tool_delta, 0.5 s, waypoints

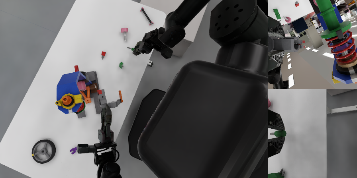R 4 925 403, -46 87 17, -38 -2 -92, 16. L -129 783 58, 4 -21 98, 45 -87 -20, 26. Camera 958, 0 98 18, 100 0 0

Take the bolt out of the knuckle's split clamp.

R509500513500499500484 L500500500500500500474
